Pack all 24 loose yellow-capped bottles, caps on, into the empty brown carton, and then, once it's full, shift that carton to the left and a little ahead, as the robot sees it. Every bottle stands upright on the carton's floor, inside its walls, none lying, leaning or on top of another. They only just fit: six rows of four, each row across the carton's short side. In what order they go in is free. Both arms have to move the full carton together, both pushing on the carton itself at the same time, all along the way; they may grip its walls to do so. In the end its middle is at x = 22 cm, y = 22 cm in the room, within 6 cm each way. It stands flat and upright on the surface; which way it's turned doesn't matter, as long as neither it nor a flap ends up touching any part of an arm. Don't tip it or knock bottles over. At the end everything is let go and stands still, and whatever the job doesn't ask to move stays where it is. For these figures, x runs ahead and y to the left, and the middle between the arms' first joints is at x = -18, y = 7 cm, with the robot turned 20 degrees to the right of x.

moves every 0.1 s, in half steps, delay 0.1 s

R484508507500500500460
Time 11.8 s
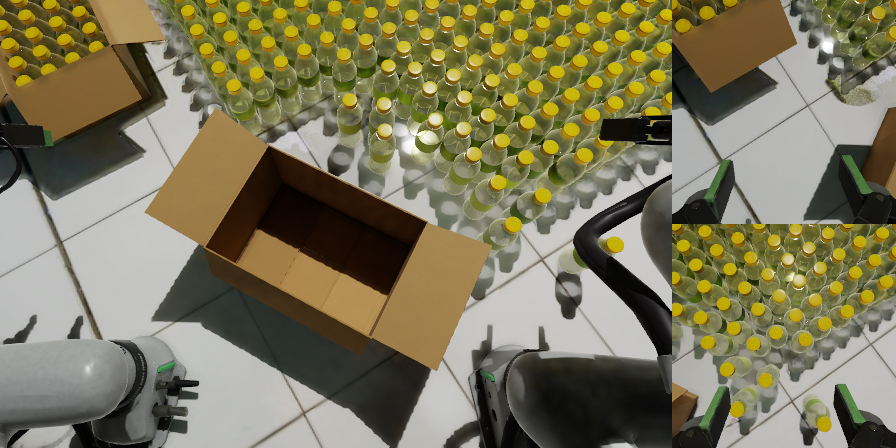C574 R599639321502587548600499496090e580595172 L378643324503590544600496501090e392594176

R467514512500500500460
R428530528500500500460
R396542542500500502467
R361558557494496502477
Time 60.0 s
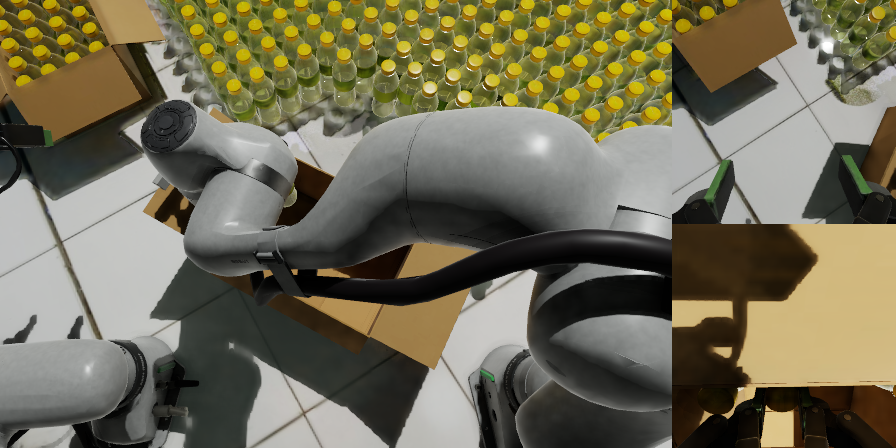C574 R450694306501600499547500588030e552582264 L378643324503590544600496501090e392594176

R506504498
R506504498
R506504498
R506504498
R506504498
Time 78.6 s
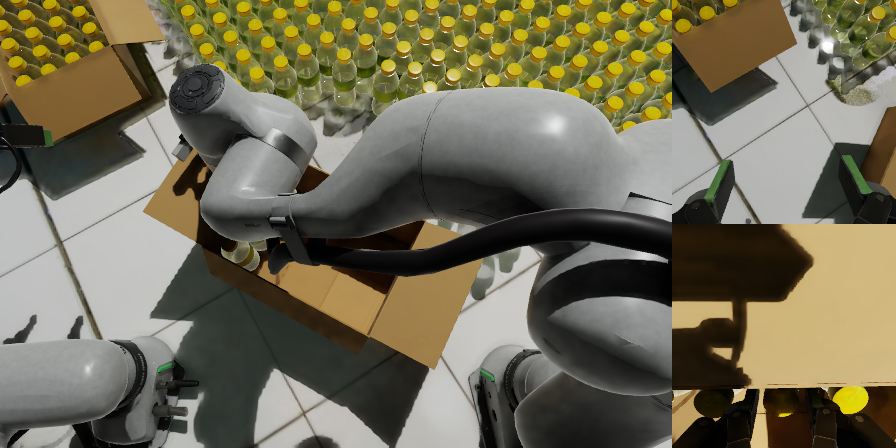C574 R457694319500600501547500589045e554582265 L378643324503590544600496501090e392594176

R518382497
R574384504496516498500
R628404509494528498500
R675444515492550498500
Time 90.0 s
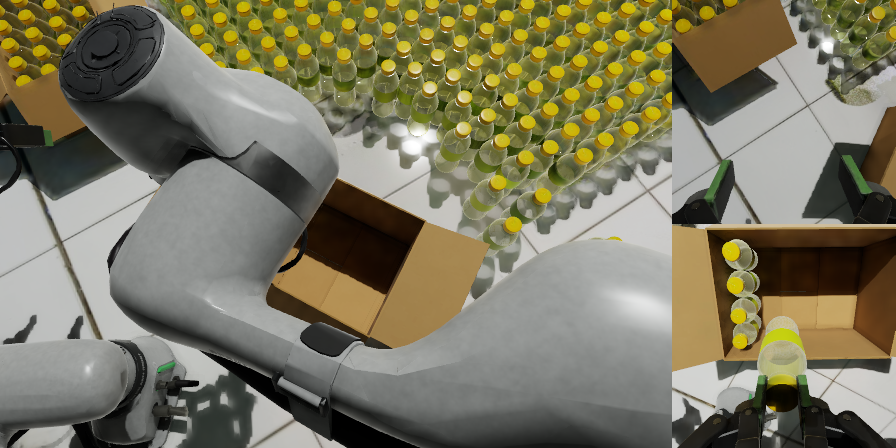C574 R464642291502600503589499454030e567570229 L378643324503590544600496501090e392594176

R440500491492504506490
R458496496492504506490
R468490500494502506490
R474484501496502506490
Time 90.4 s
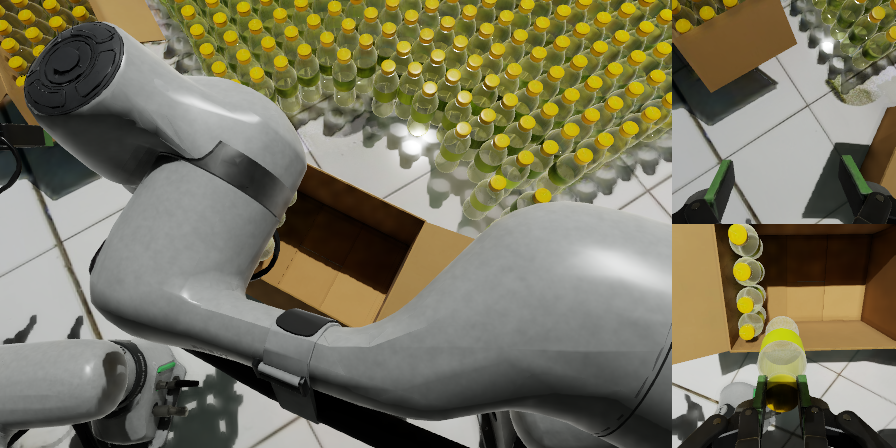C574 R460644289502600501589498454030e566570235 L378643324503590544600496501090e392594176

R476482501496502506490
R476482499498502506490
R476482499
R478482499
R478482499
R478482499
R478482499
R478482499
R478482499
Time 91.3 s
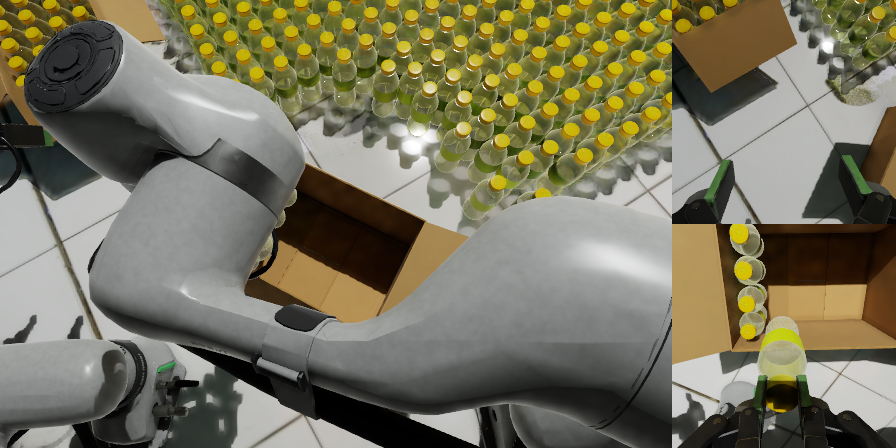C574 R459643289502600501588499453030e565570236 L378643324503590544600496501090e392594176

R482486499
R488492501
R494498502
hold
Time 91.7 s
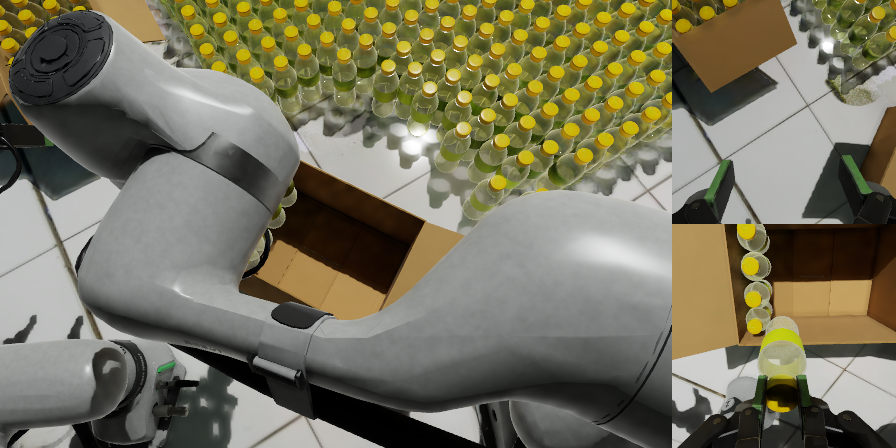C574 R456642289500600501588501453030e565570237 L378643324503590544600496501090e392594176

hold
hold
hold
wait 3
R504514504
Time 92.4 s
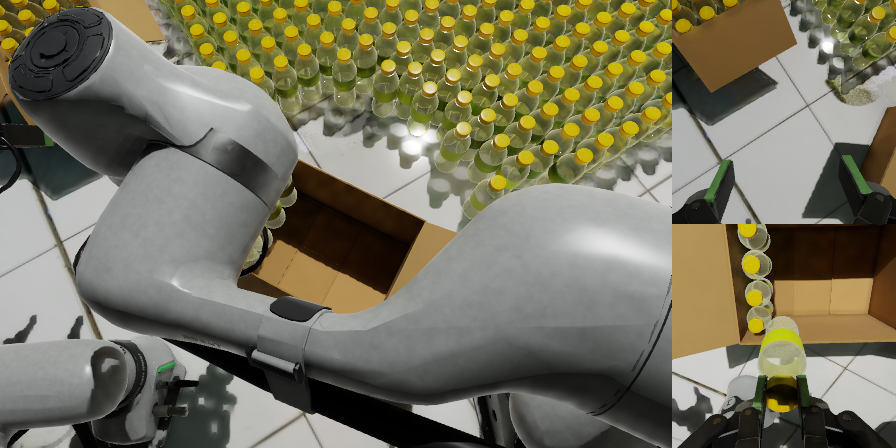C574 R456642289500600500588501453030e565571238 L378643324503590544600496501090e392594176

R504530506
R502558504
R502584502
R498602496
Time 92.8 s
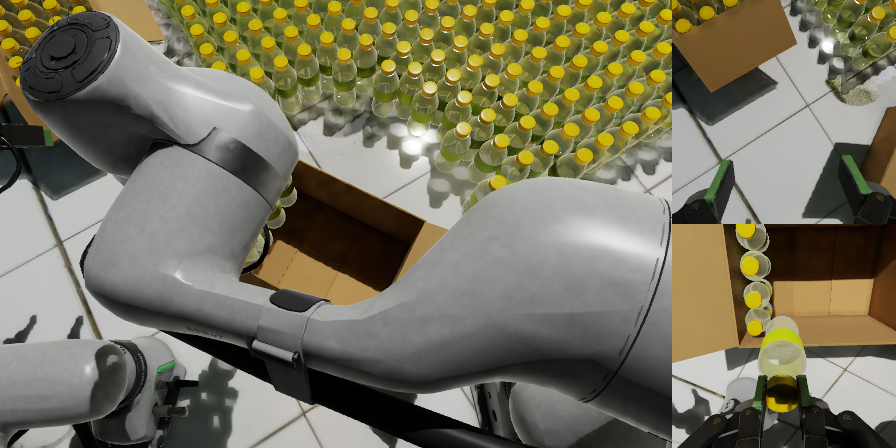C574 R456647290500600499588500453030e565571240 L378643324503590544600496501090e392594176

R499608490
R499608490
R501606490
R502604494
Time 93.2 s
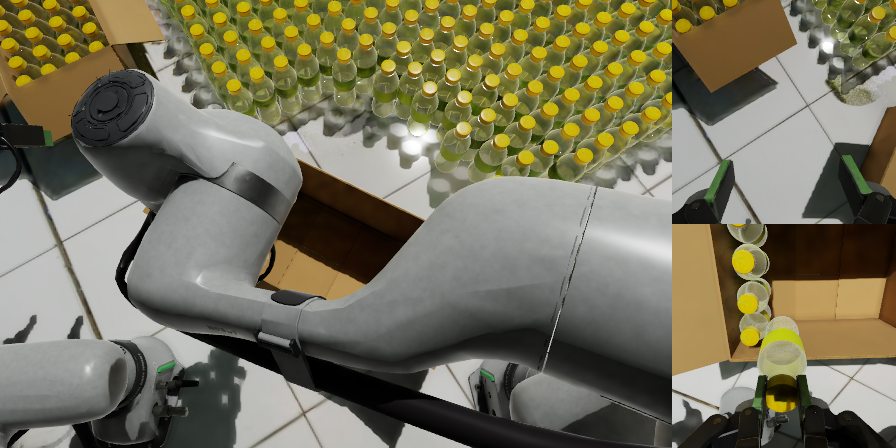C574 R455660289500600499588499453030e563571242 L378643324503590544600496501090e392594176

R502604496
R504604498
R502604498
R502596500
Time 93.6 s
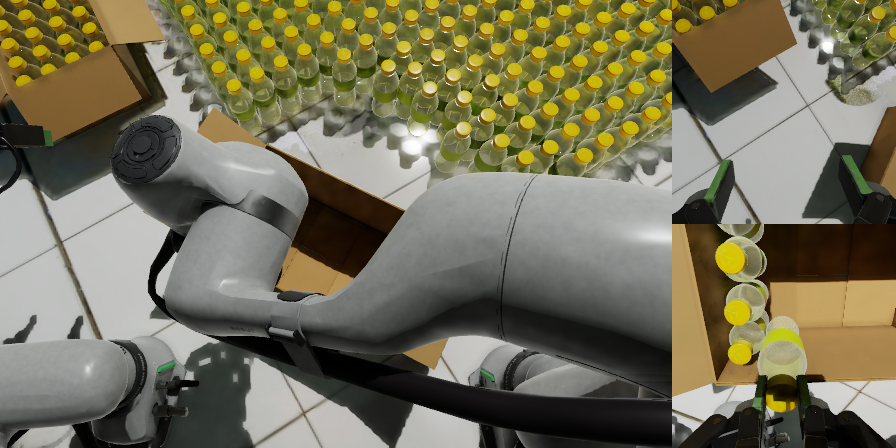C574 R455677288501600499588499453030e561573248 L378643324503590544600496501090e392594176

R502588500
R502572500
R502558500
R502544498
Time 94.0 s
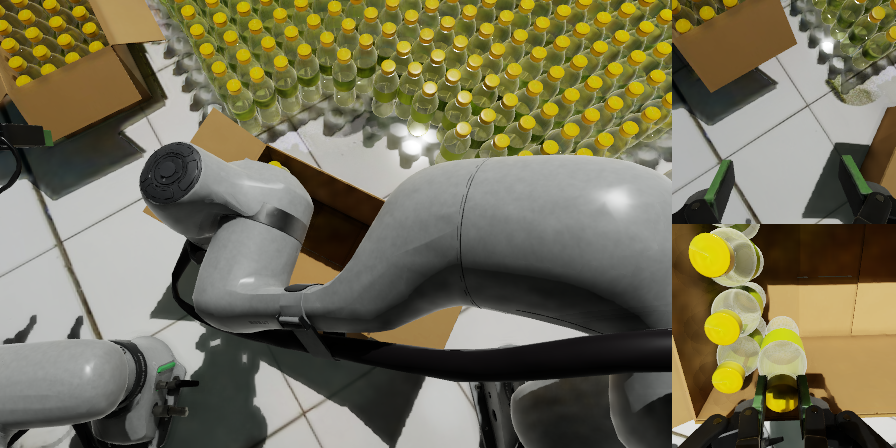C574 R455689289501600499588499453030e559575254 L378643324503590544600496501090e392594176

R502534498
R502528498
R502524500
R502516500
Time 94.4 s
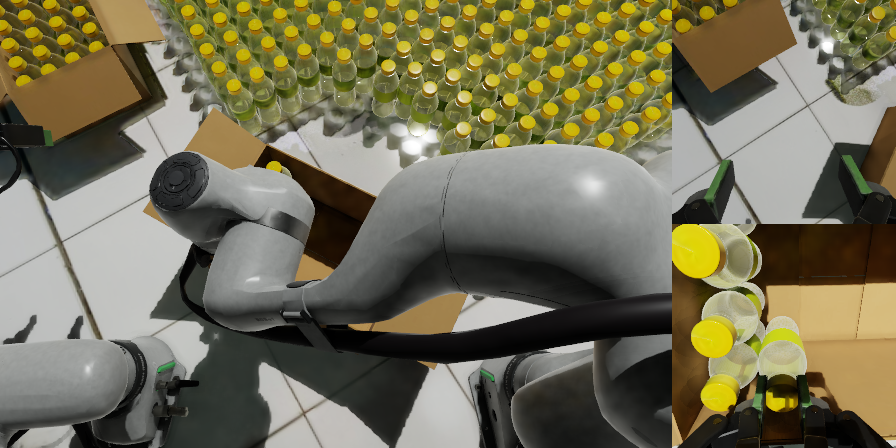C574 R455694288501600499588498453030e558576257 L378643324503590544600496501090e392594176

R502510500
R504508500
R504508500
R504508500
R504508500
R504508500
R504508500
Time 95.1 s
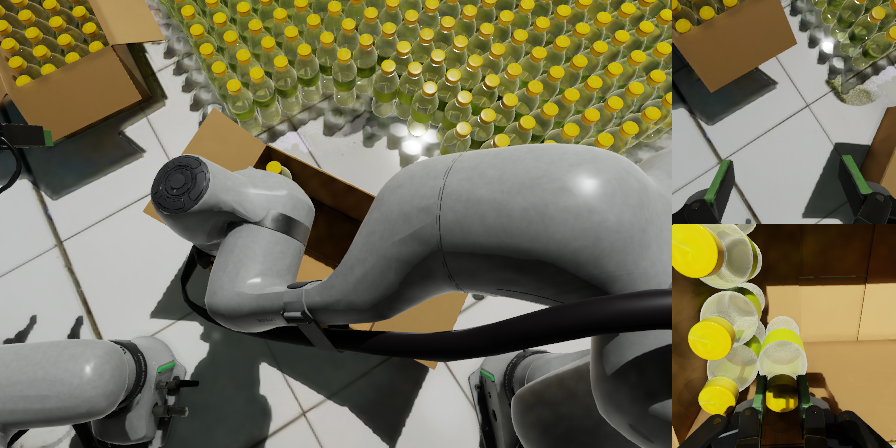C574 R455694288501600499588499453030e558576257 L378643324503590544600496501090e392594176

R504508500
R504506500502500502515
R504506502502500502515
R504488502502500502515
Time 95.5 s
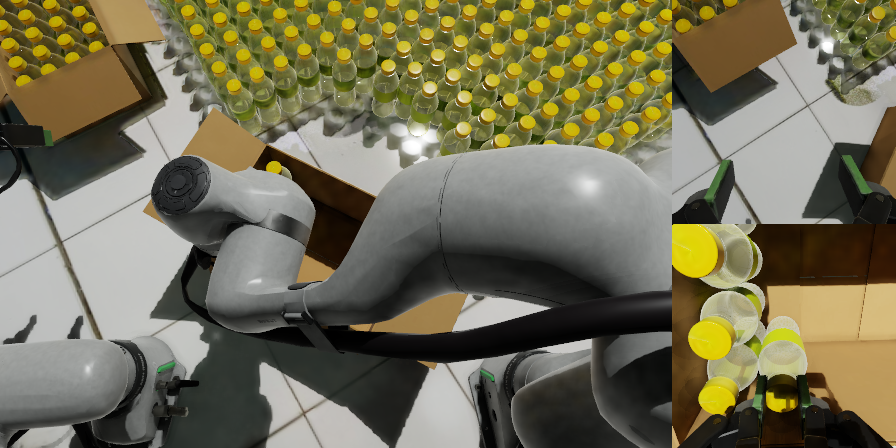C574 R455694288500600500588500453036e558576257 L378643324503590544600496501090e392594176

R506470500500500500509
R512430499
R516388499
R565380514
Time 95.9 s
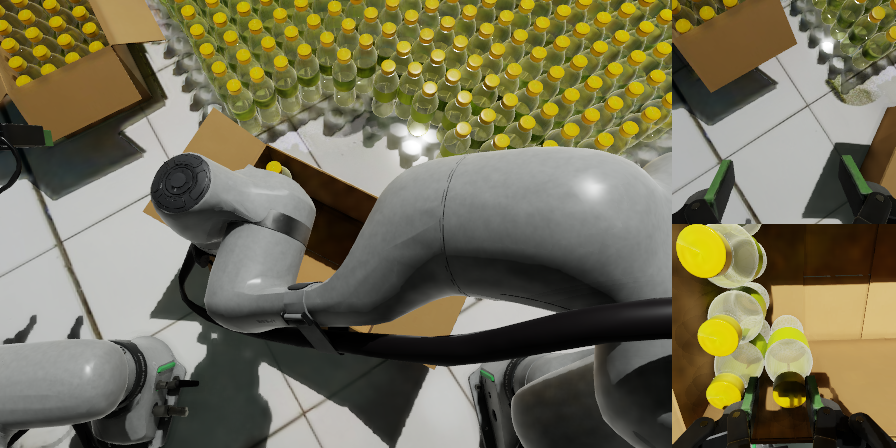C574 R454689289498600500587501451045e560575253 L378643324503590544600496501090e392594176

R617392524
R668434533500496494500
R700470537500496492500
R714494536500496492500
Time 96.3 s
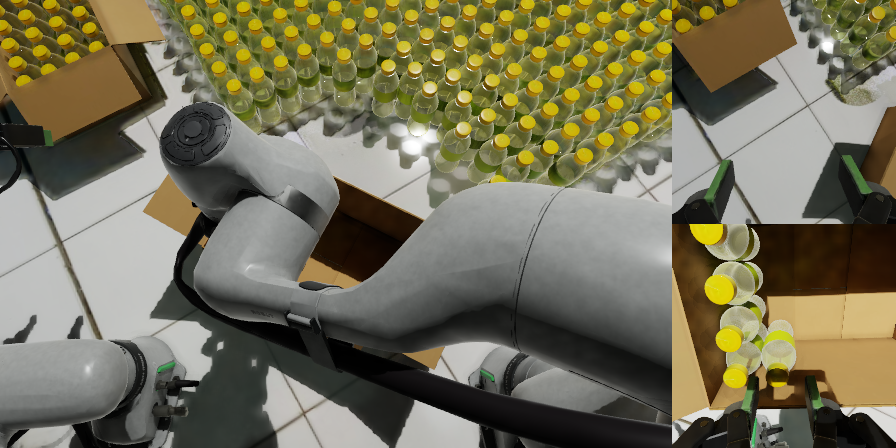C574 R465676295497600499587502452045e565571240 L378643324503590544600496501090e392594176

R717502534500496494500
R715504530
R711502527
R705502525
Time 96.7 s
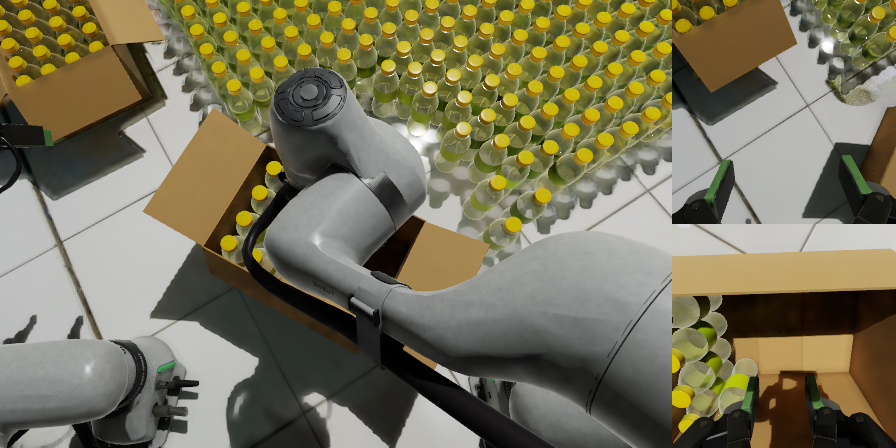C574 R497675305500600501588501452045e573570222 L378643324503590544600496501090e392594176

R701504523
R697506521
R693508520
R689512520496496500500
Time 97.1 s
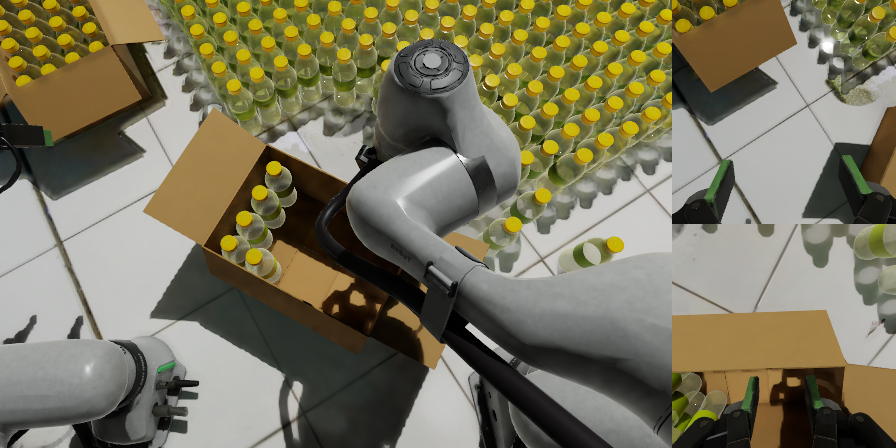C574 R525675313500600502587501451045e578571212 L378643324503590544600496501090e392594176

R687514520496496498500
R675522519496494498500
R663526519496494498500
R637534515496494498500
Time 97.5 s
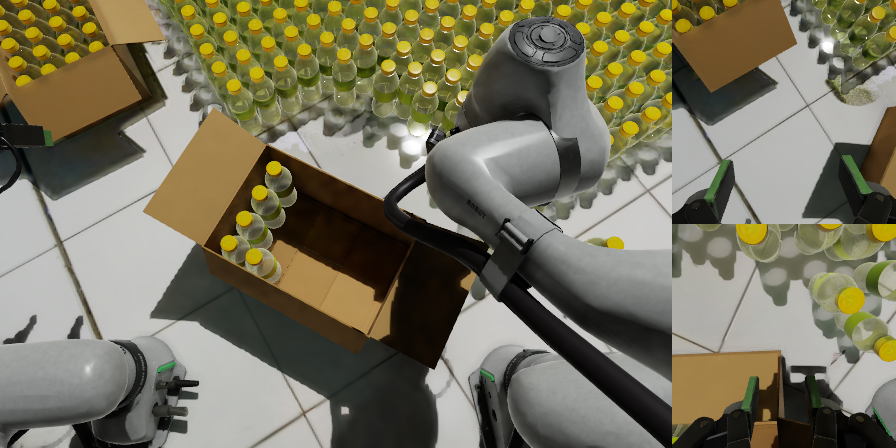C574 R551676319500600501587501451045e580571209 L378643324503590544600496501090e392594176

R619540514498494498500
R590550509498494498500
R570556506496494498500
R544554500496494500500
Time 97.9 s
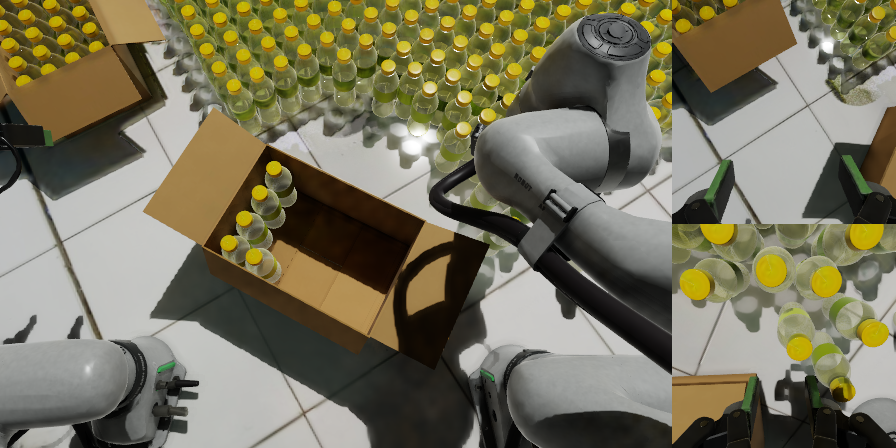C574 R566681323500600502587501451045e580571211 L378643324503590544600496501090e392594176

R528548498496494500500
R518534495496494500500
R514522493496494498500
R513514491498494498500
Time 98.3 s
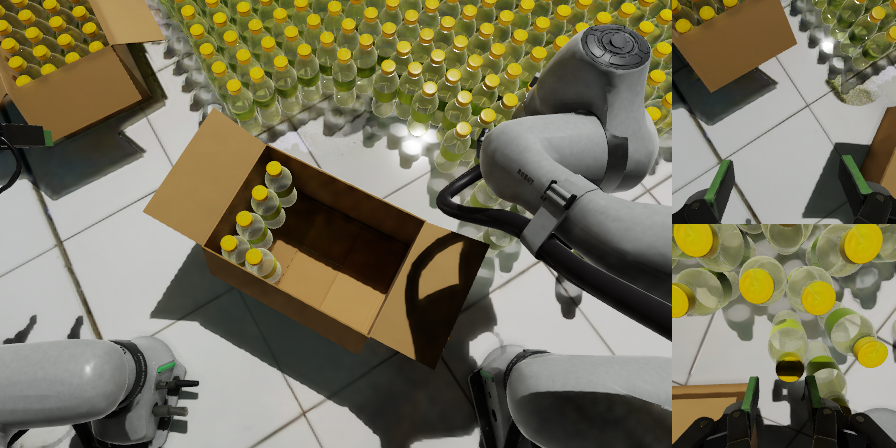C574 R568685323500600501587501451045e580570215 L378643324503590544600496501090e392594176

R513510491
R513510491
R513510491
R513510489
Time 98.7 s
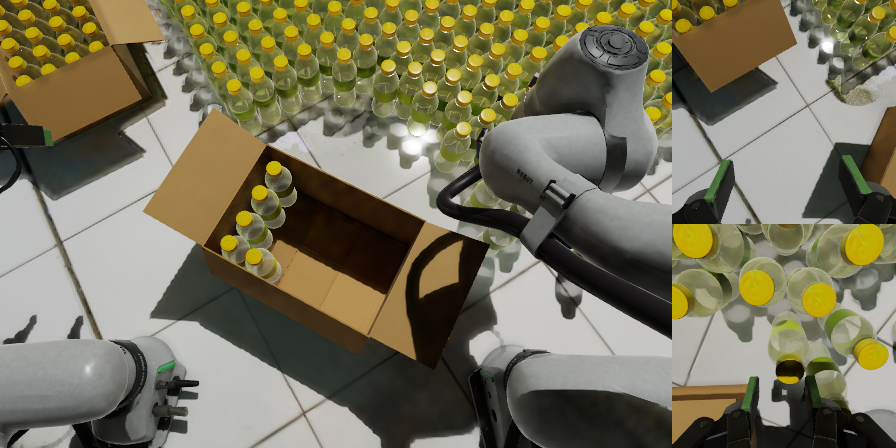C574 R568686324500600501588500452045e580570215 L378643324503590544600496501090e392594176

R511508491
R508508492
R508506492
R508506492
R508506492
R508506492
R508506492
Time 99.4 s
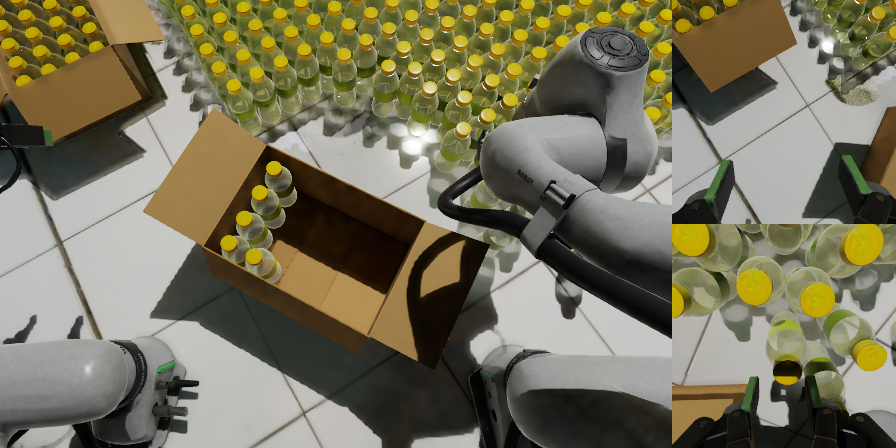C574 R569686323500600501588500452045e580570215 L378643324503590544600496501090e392594176

R506506494
R504502496
hold
hold
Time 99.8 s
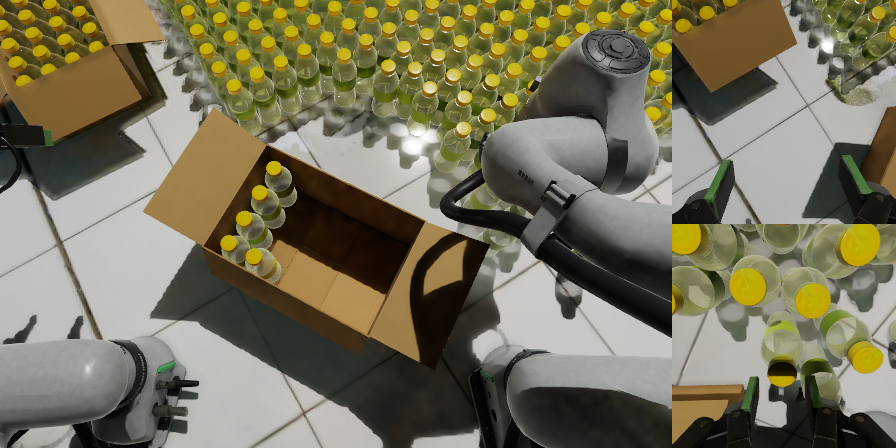C574 R570687323500600500588500453045e579570215 L378643324503590544600496501090e392594176

hold
R500512498
R500524498
R500536498
R500546500
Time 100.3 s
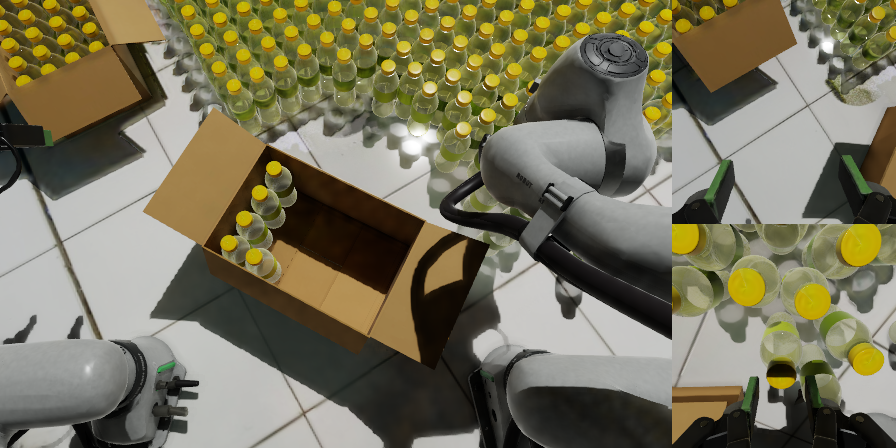C574 R570689322501600501588500453045e579570216 L378643324503590544600496501090e392594176

R498544502
R498538502
R498524504
R498514504
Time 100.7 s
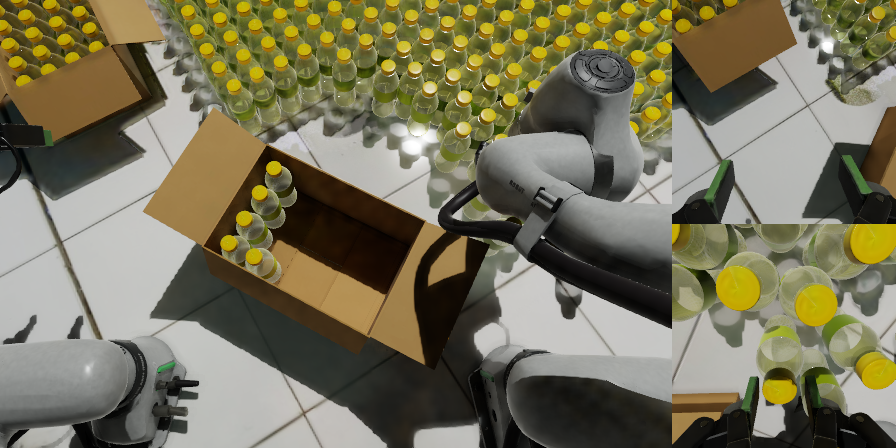C574 R570694322501600501589500453045e579569218 L378643324503590544600496501090e392594176

R498506504
R498504504
R498504504
R498504504
R498504504
R498504502
R498502502
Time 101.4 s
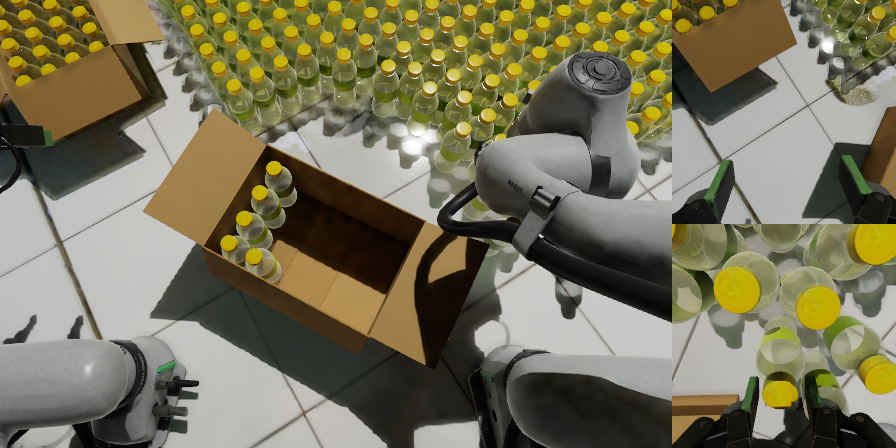C574 R570695322501600500589500454045e579569220 L378643324503590544600496501090e392594176

hold
hold
hold
hold
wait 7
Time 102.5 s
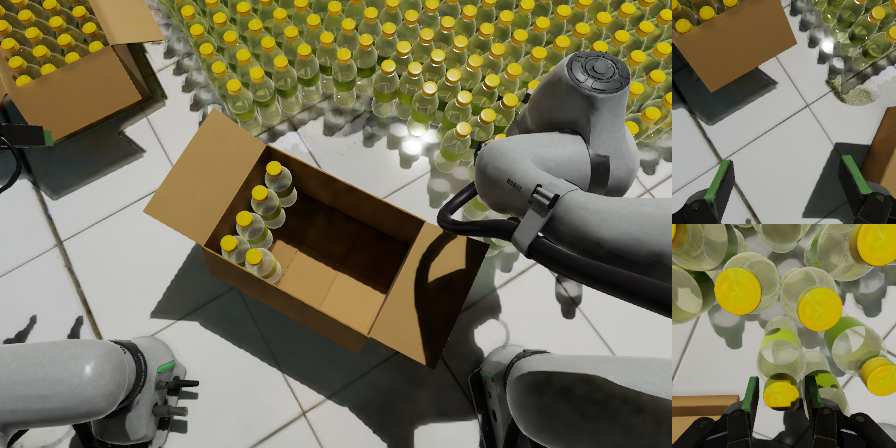C574 R570695323501600500589500454045e579569220 L378643324503590544600496501090e392594176

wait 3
R500500500498502500460
R500500500498502500460
R500498498498502500460
R498498498498502500467
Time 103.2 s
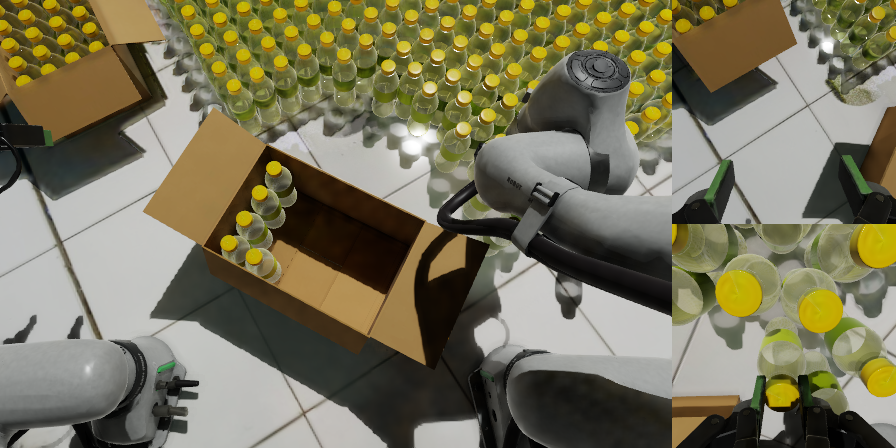C574 R570695323501600500588500453030e579569221 L378643324503590544600496501090e392594176

R498482496498502500470
R498466496498502500470
R498430498500502500470
R498396498
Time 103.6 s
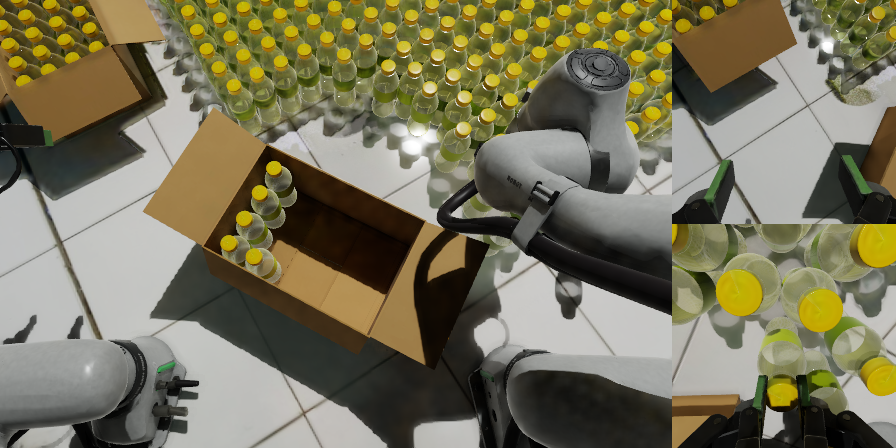C574 R570694323501600499589499454030e579569219 L378643324503590544600496501090e392594176

R490352497
R482322495
R462308492
R445306489
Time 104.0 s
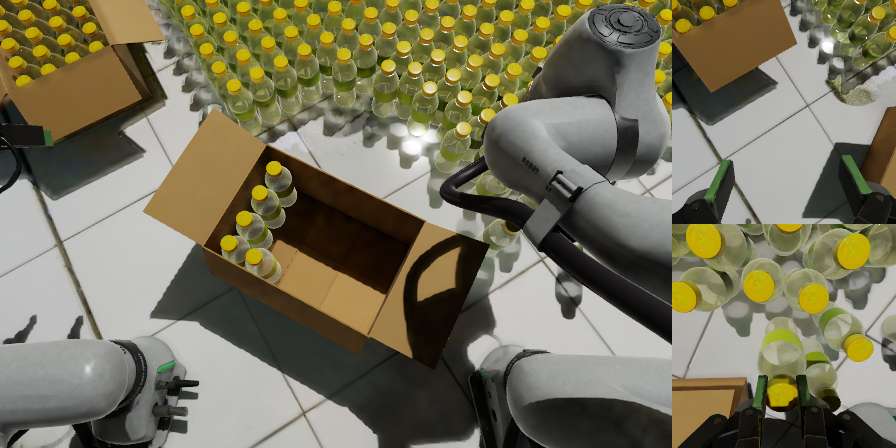C574 R568673324501600499589499454030e578571212 L378643324503590544600496501090e392594176

R413322487
R386338488
R360366489
R344388492
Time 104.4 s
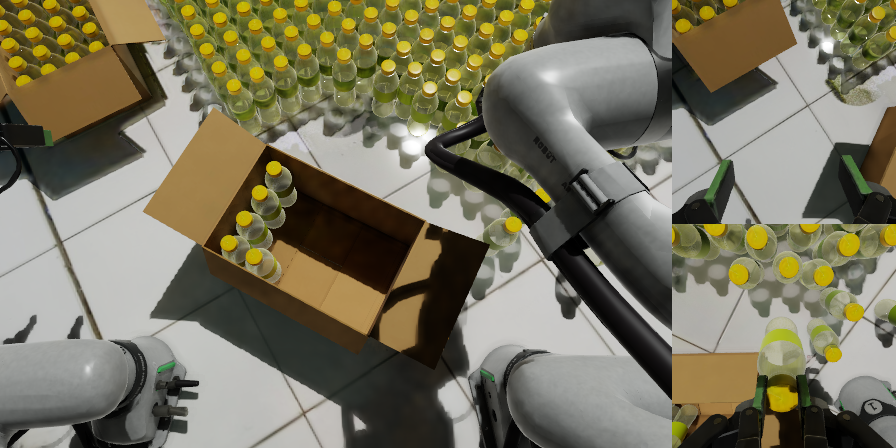C574 R554649323501600502589499454030e578573206 L378643324503590544600496501090e392594176

R330418493
R322440496494502502490
R318464500494502504490
R316476502494504504490
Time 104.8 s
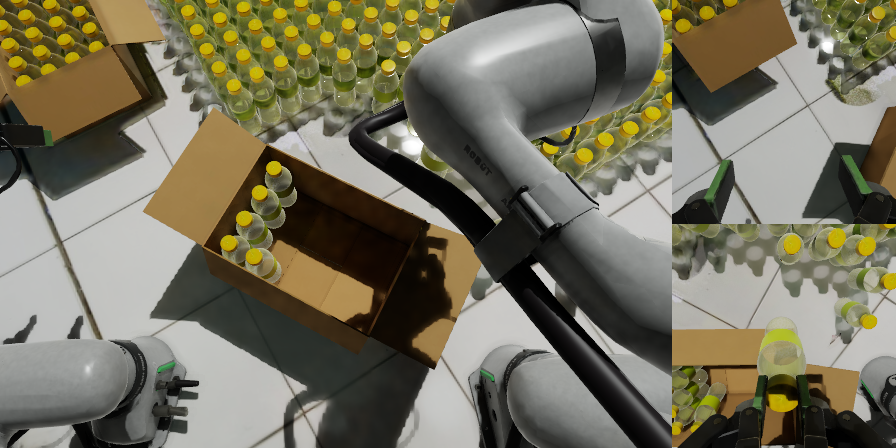C574 R528640322502600503589500455030e576571211 L378643324503590544600496501090e392594176

R316482502494504504490
R316484504494504502490
R325484507496504502490
R337484511
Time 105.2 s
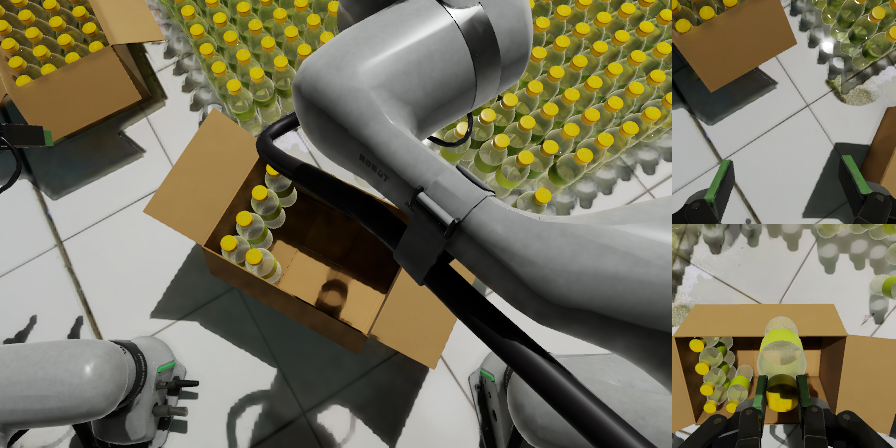C574 R501640321500600501589500455030e572570224 L378643324503590544600496501090e392594176

R361486513
R375488515
R397494515
R413498511
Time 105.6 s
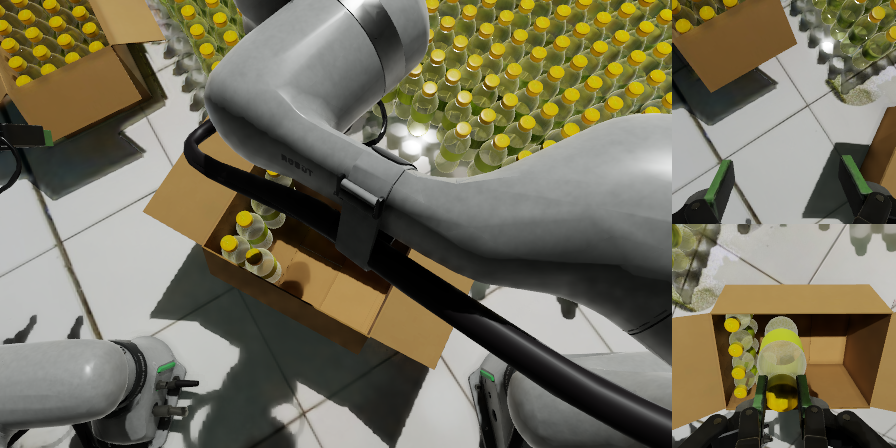C574 R482641321500600500589500455030e569570238 L378643324503590544600496501090e392594176

R439502509
R460502508
R478498507
R488490505
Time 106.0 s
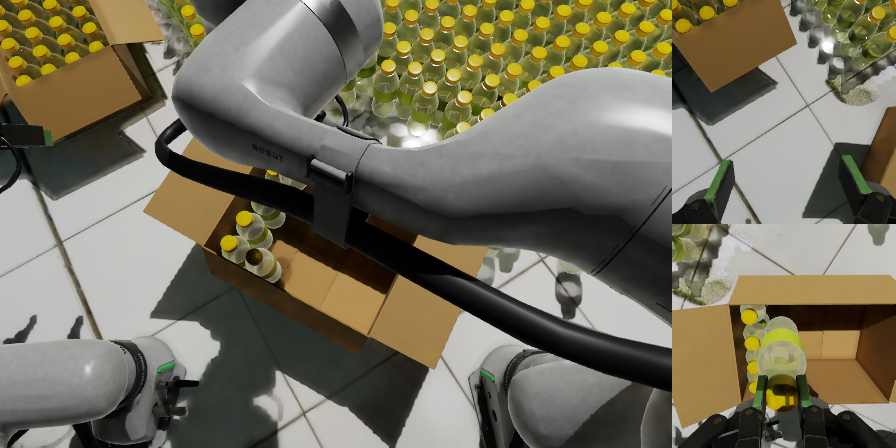C574 R475643322500600498589499454030e567571246 L378643324503590544600496501090e392594176

R492486504
R494484502504504498490
R494484500504504498490
R494486500
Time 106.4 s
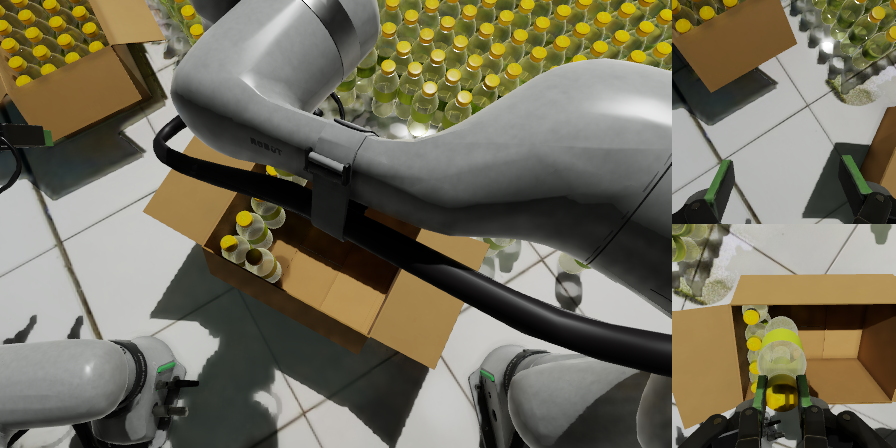C574 R474643323499600498589499454030e567571247 L378643324503590544600496501090e392594176

R496486500
R496486500
R496486500
R496486500
R496486498
R498488498
R500492498
R504494500
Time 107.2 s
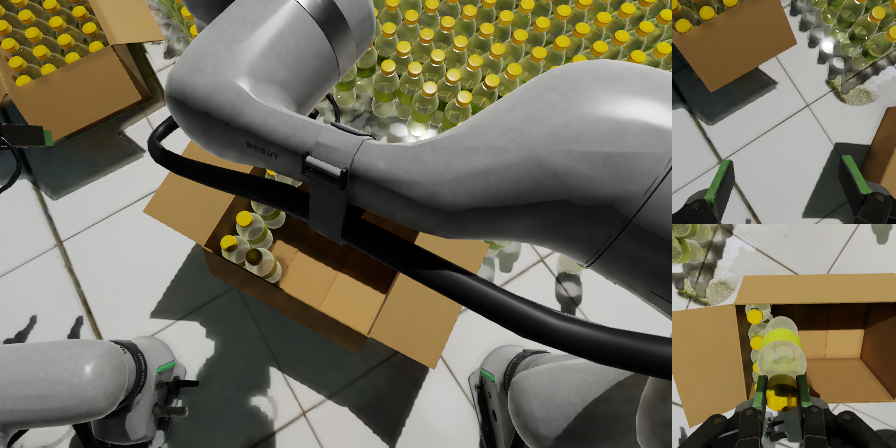C574 R473642322499600499588500453030e567571247 L378643324503590544600496501090e392594176

R506496500
R506496500
R506512500
R506528502
R506556502
R506580504
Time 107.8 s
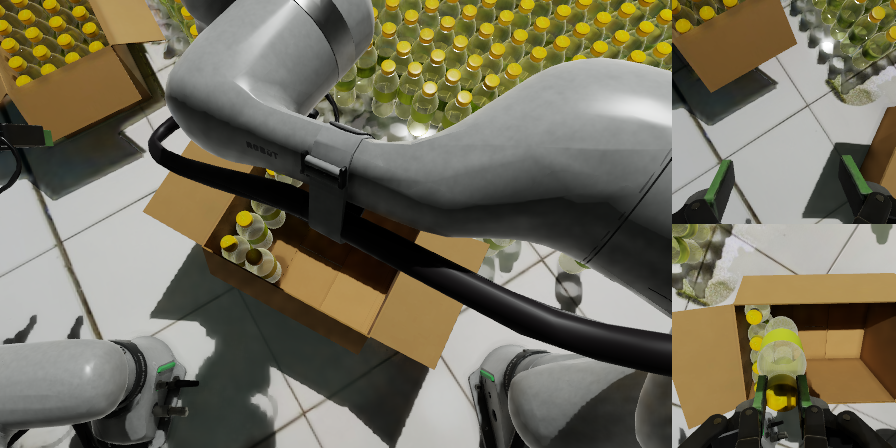C574 R474645323500600498588499453030e567572248 L378643324503590544600496501090e392594176

R506596508
R509602513
R511602513
R513600513
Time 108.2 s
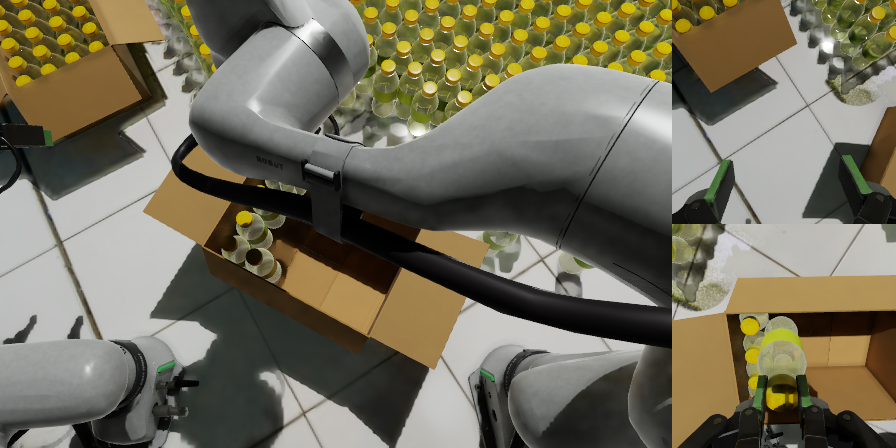C574 R474659324500600498588498453030e566573251 L378643324503590544600496501090e392594176

R512598509
R510598505
R506598502
R504598502
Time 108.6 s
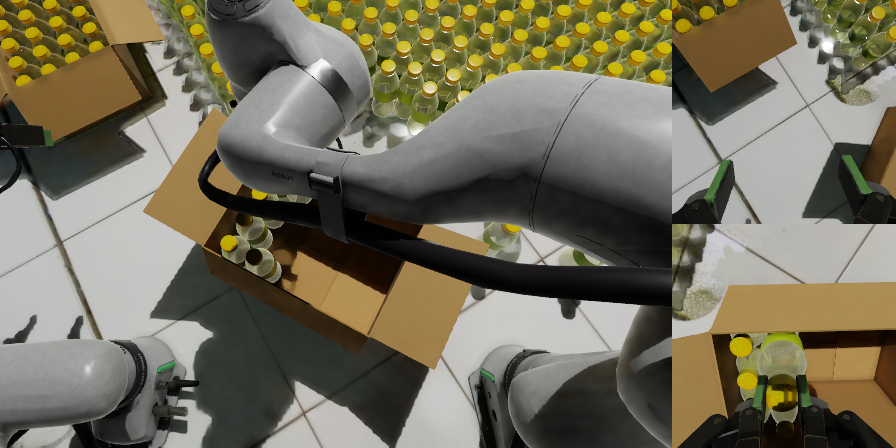C574 R475674325501600497588498453030e565574256 L378643324503590544600496501090e392594176

R504592502
R504584502
R504568502
R504556502
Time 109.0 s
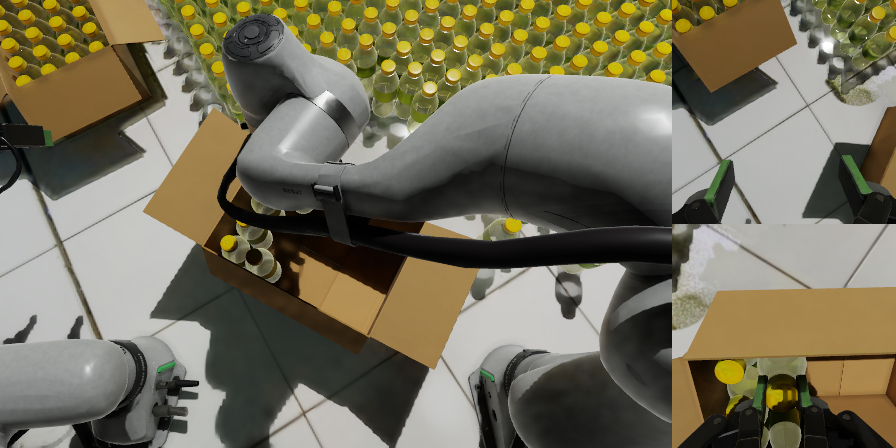C574 R475687325501600497588498453030e564576261 L378643324503590544600496501090e392594176

R504542502
R504532502
R504526500
R504522500506500502490
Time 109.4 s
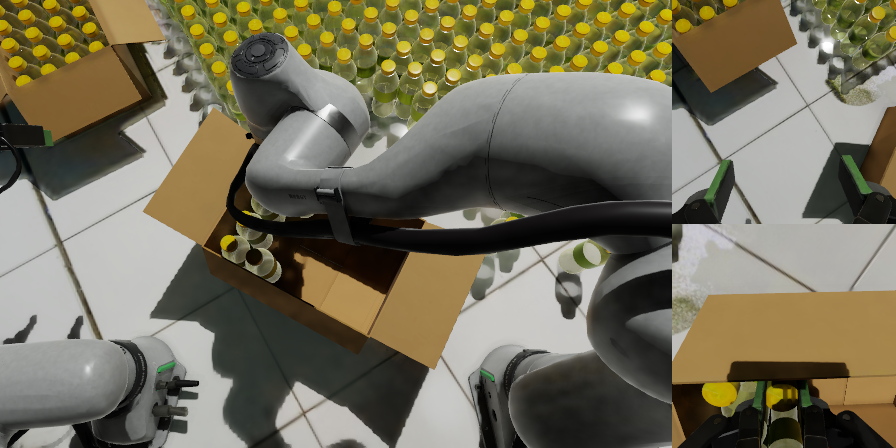C574 R475693325501600497588498453030e563577263 L378643324503590544600496501090e392594176

R504516502506500502490
R504508502
R504506502
R504506502
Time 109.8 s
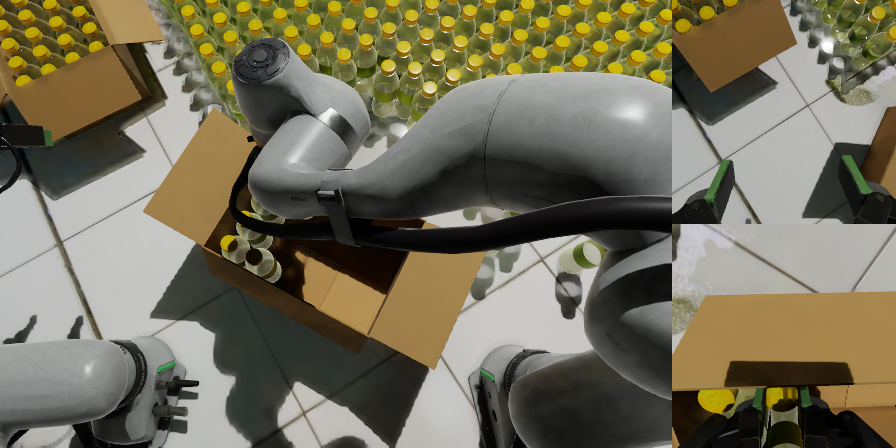C574 R475694325501600497588498453030e563578264 L378643324503590544600496501090e392594176

R504506502
R504506502
R504506502
R504506502
R504506502
R504506502504500500516
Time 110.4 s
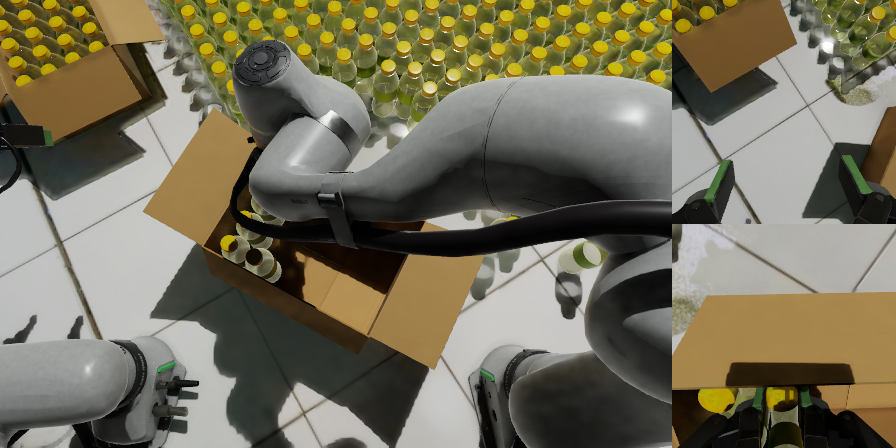C574 R475694325500600498588499453030e563577263 L378643324503590544600496501090e392594176

R504504502504500500516
R504484502502500500516
R508464500502502498509
R518422495
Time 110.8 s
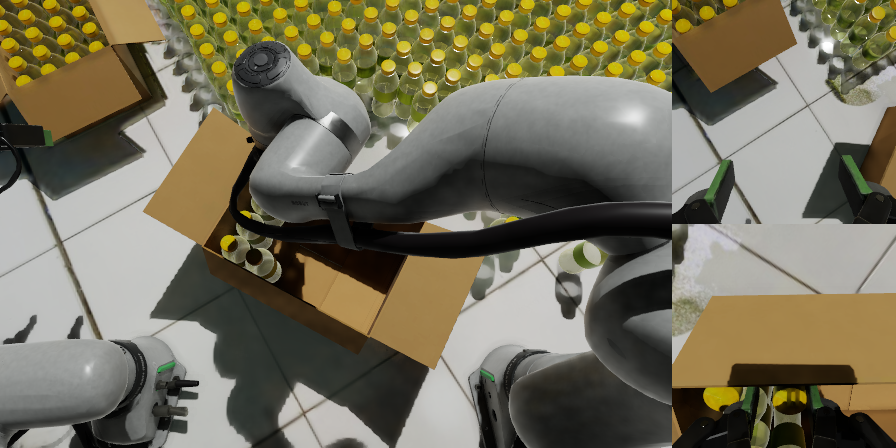C574 R474693325499600500589500453045e564577262 L378643324503590544600496501090e392594176

R526380491
R583384474
R640408459
R691448446496496496500
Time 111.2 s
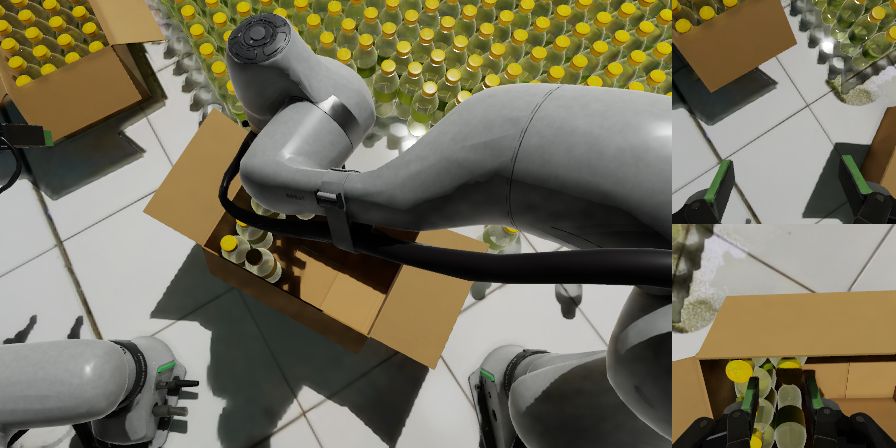C574 R478678326498600501588502452045e566573251 L378643324503590544600496501090e392594176

R722480436496496496500
R732496428498498494500
R730502424
R727502422
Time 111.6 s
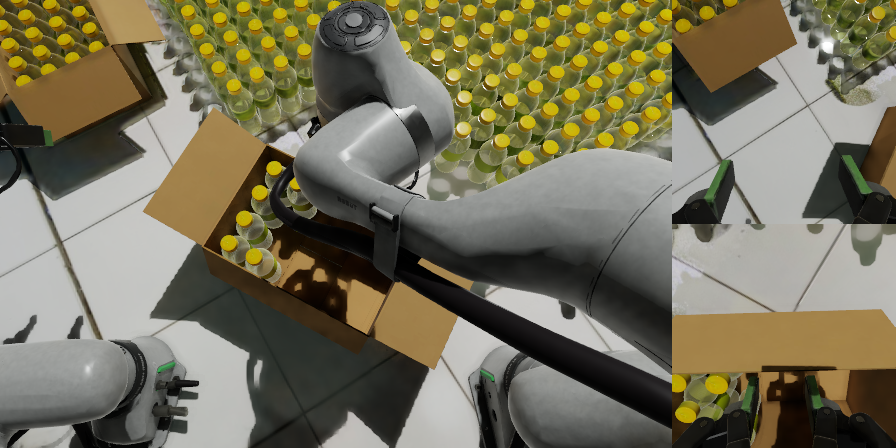C574 R507675321500600501588501452045e573570229 L378643324503590544600496501090e392594176

R721502420
R715506419
R709510419
R694516422496496502500
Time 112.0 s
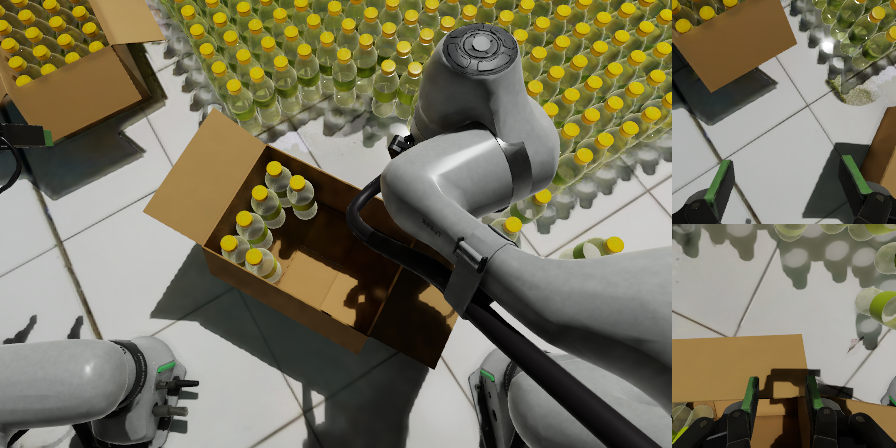C574 R539675314501600501587499451045e579572208 L378643324503590544600496501090e392594176

R682522426496496502500
R660530432496494502500
R641536439498494500500
R611544448496494500500
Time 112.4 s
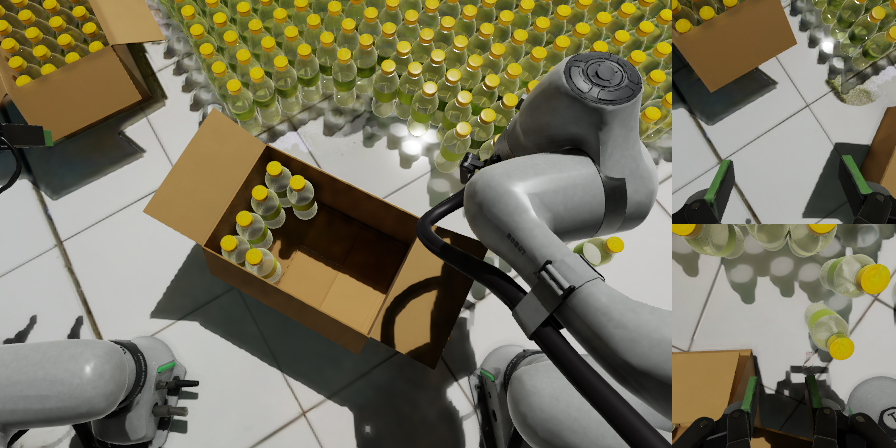C574 R561678308500600501587501451045e581577195 L378643324503590544600496501090e392594176

R586550457
R558548469
R537544478
R523530485
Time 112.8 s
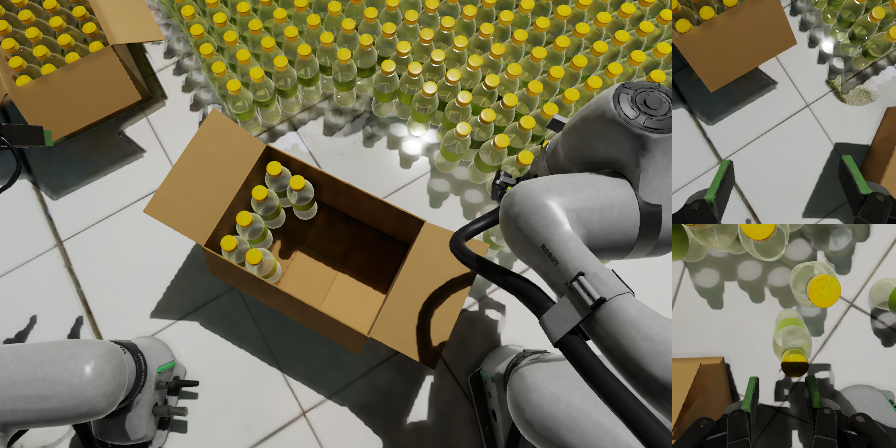C574 R572684303500600500587500452045e581580190 L378643324503590544600496501090e392594176

R517518489
R515512491
R515508491
R515508491
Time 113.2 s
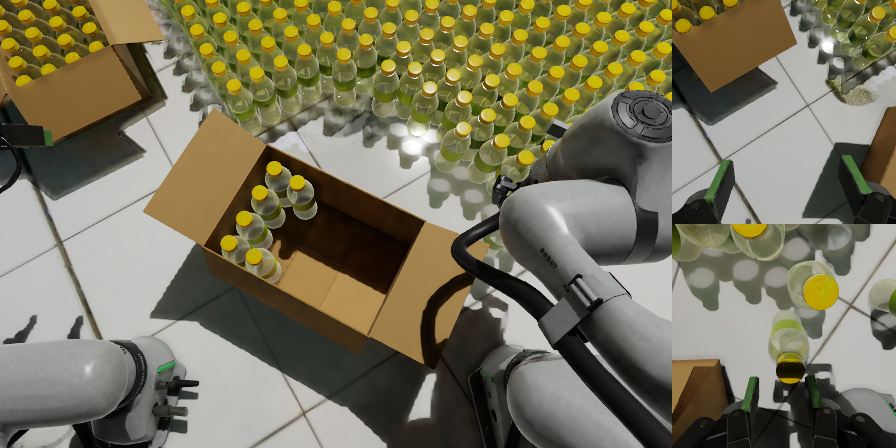C574 R573686303500600500588500452045e581580190 L378643324503590544600496501090e392594176

R515508491
R515508491
R515508491
R513508491
R508506492
R504502496
